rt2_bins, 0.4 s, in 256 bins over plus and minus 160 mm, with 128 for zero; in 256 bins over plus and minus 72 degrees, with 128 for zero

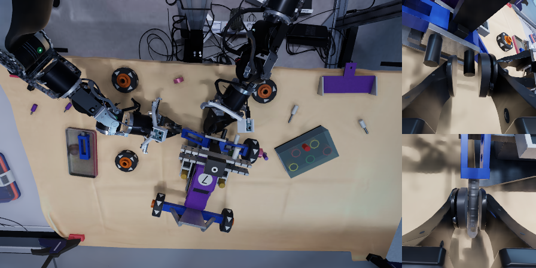R 333 -70 50, 30 80 -52, 95 -28 12, 12. L 317 31 92, 86 -43 -26, -18 -75 63, 22. Camera 120 12 679, 34 -2 -94, -2 100 -2

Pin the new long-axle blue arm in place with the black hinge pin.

0 128 129 126 130 127 129 170 129 128 128 128 128 128 191
